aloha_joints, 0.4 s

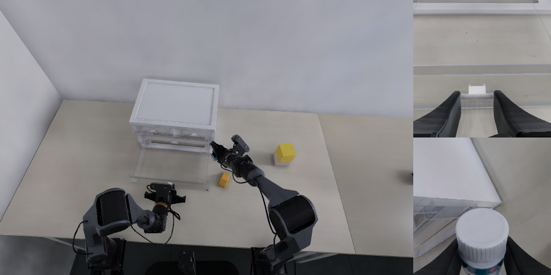R joints 20 95 -53 3 10 62, 377 -99 132, 59 31 -74, -40 -68 -61, 36. L joints -72 110 -25 -72 -52 12, 253 103 39, 82 -4 -56, -5 -100 -1, 29. Camera -105 -49 1016, 53 0 -84, 5 -100 3
[-1.257, 1.926, -0.432, -1.249, -0.916, 0.202, 0.29, 0.352, 1.654, -0.925, 0.058, 0.179, 1.086, 0.37]

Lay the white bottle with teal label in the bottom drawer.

[-1.257, 1.926, -0.432, -1.249, -0.916, 0.202, 0.19, 0.412, 1.713, -1.090, 0.115, 0.464, 1.372, 0.26]
